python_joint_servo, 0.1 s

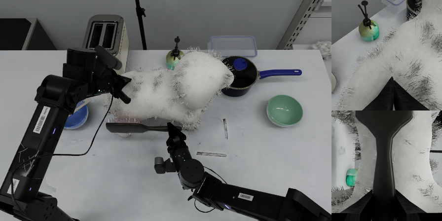R joints 59 88 39 50 39 -94, 317 -8 177, 94 34 -3, 2 3 100, 23. L joints -14 99 110 -56 21 22, 424 121 282, 52 -52 -67, -72 -70 -1, 0. Camera 19 -19 895, 45 3 -89, 1 -100 -3
right.servo_j([1.033, 1.535, 0.674, 0.877, 0.689, -1.644])
right.gripper.move(0.023)
left.servo_j([-0.243, 1.734, 1.917, -0.974, 0.373, 0.383])
left.gripper.move(0.000)

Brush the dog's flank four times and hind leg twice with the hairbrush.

right.servo_j([1.121, 1.665, 0.800, 0.915, 0.842, -1.662])
right.gripper.move(0.000)
left.servo_j([-0.247, 1.738, 1.901, -1.002, 0.354, 0.383])
